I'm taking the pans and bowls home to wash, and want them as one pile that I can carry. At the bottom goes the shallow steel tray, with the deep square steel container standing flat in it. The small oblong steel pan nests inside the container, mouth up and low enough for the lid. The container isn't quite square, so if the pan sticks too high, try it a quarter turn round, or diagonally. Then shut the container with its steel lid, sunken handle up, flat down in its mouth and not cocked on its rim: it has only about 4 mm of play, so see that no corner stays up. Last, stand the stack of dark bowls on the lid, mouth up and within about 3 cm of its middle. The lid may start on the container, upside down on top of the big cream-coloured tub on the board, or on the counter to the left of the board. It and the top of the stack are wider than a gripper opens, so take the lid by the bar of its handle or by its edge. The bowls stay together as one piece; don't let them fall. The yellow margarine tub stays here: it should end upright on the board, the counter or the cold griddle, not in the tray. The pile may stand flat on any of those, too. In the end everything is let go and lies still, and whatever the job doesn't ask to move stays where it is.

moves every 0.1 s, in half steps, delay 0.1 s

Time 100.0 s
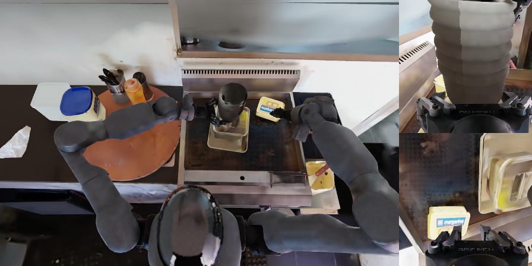C565 R579724372483585550406470519031e596624251 L537729378592537514515500401093e390677324

L517510499e519492509
L500504506
L500502504
hold
hold
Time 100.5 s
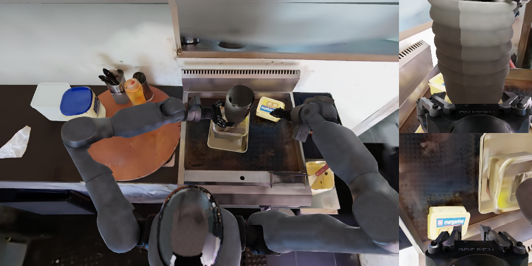C565 R579724372483585550406470519031e596624251 L542731377592538513514501401093e395674327

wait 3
L500506500
L498510501
L498512501
L498512501
L498512501
L498512501
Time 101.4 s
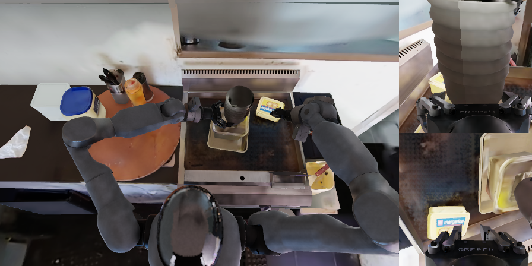C565 R579724372483585550406470519031e596624251 L541733378592538514514502401093e395675327

L498512501
L500510500
L499512498
L499512498
L500514500
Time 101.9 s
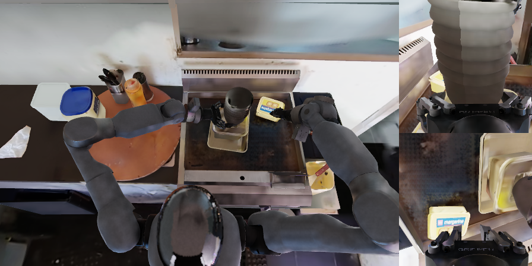C565 R579724372483585550406470519031e596624252 L541735378592538513514502401093e396676327

L500512500
L499508498
L501504497
hold
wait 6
L499502498500500500514
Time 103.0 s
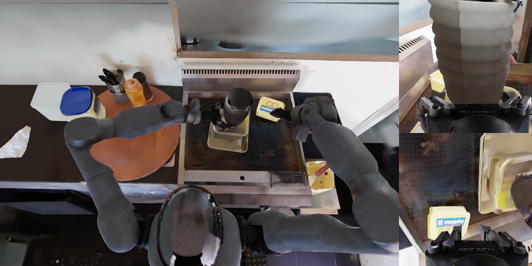C565 R579724372483585550406470519031e596624252 L541736378592538514514502401093e396676328

L499502498500500500510
L499502498500500500509
L496506502
L496506502
L496506502
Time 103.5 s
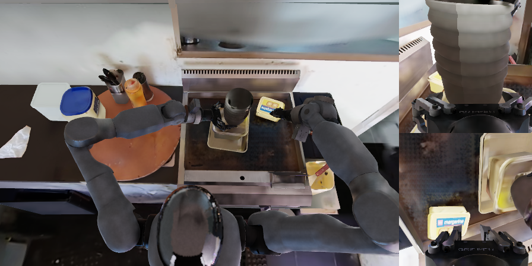C565 R579724372483585550406470519031e596624252 L542736378592537513514502401101e396677328

L496504502
L498504501
hold
hold
hold
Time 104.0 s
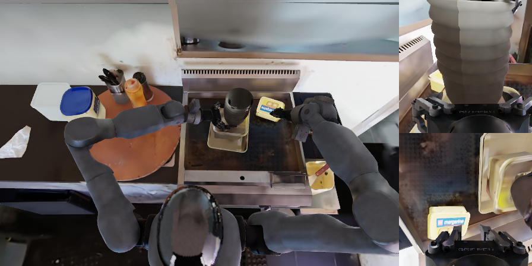C565 R579724372483585550406470519031e596624252 L541736378592537514514502401101e394677327

hold
L487496499e486506493
L452490494497502499500e453522474
L412482487e417538450
L392482484e403546432
L399484481502500499500e413544432
L433490484e445528451
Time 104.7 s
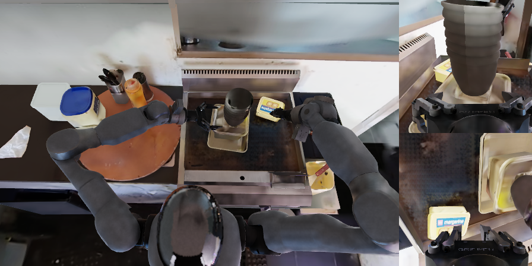C565 R579724372483585550406470519031e596624252 L522734376592538513514501401101e380684318

L476492490e478510479
L500496494
L503496497
L501498497
L501498497
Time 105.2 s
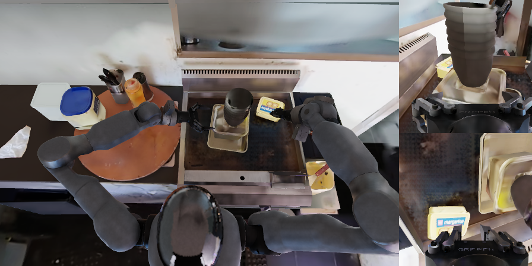C565 R579724372483585550406470519031e596624252 L516734375592538513514502401101e374687312

hold
hold
hold
hold
hold
